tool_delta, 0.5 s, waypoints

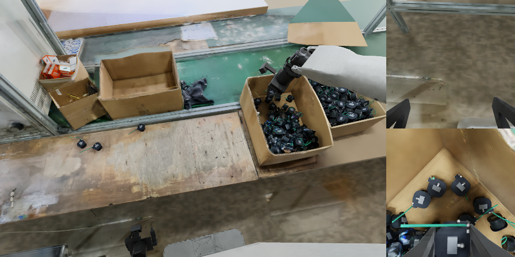R 347 668 591, -20 97 15, 57 0 82, 34. L -255 1052 42, -15 72 68, 98 0 21, 89. Base. Head -12 58. Camera 837, -1 86 51, 100 1 0

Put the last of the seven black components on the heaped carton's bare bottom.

R477499573501495497466 L500500500 B500500500
